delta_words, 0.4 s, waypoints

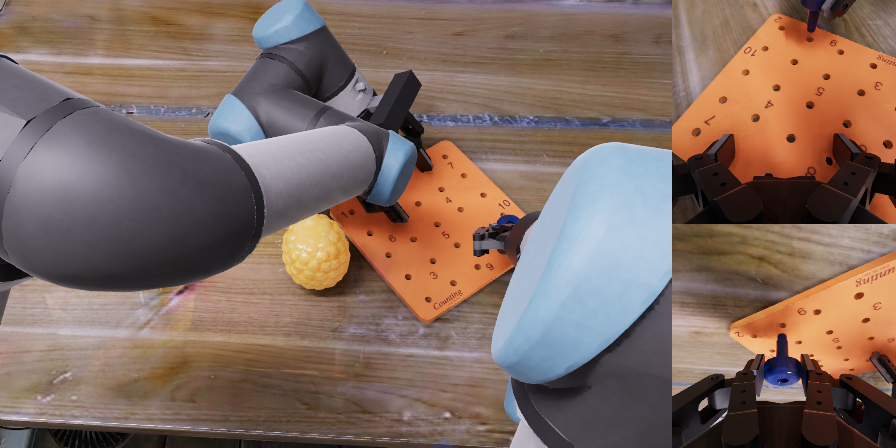R 213 813 521, -7 77 64, -100 -1 -9, 32. L 102 858 615, 56 79 -25, -41 0 -91, 85. Camera 881, 0 84 55, 100 0 0

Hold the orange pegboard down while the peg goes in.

R down 4 tipaway 0 close 31 L down 3 tipaway 0
